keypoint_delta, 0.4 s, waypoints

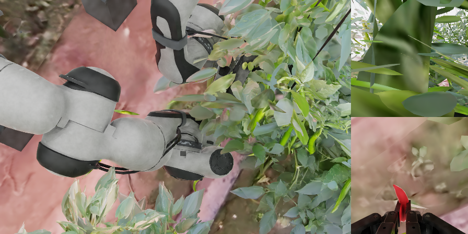R 43 1446 188, -21 97 13, 84 11 54, 10. L 294 941 254, 84 -11 -53, -45 41 -79, 9. Camera 1431, 0 97 23, 100 0 0

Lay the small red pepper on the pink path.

R408425538517504505506503477 L507497503504501504496509490
